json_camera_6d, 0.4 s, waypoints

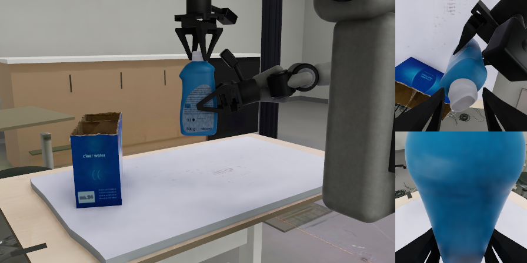R 9 -64 918, -96 27 5, -1 -21 98, 43. L 3 -176 892, 0 98 22, 67 16 -72, 47. Camera 345, 0 -98 -22
{"right": {"position": [0.009, -0.064, 0.918], "rotation": [-0.270, -0.941, -0.202, -0.007, -0.207, 0.978], "gripper": 0.043}, "left": {"position": [0.003, -0.176, 0.892], "rotation": [0.738, -0.149, 0.658, 0.675, 0.162, -0.720], "gripper": 0.047}}

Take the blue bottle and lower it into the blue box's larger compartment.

{"right": {"position": [0.009, -0.064, 0.918], "rotation": [-0.271, -0.941, -0.201, -0.007, -0.207, 0.978], "gripper": 0.000}, "left": {"position": [0.002, -0.176, 0.892], "rotation": [0.737, -0.149, 0.659, 0.676, 0.162, -0.719], "gripper": 0.000}}
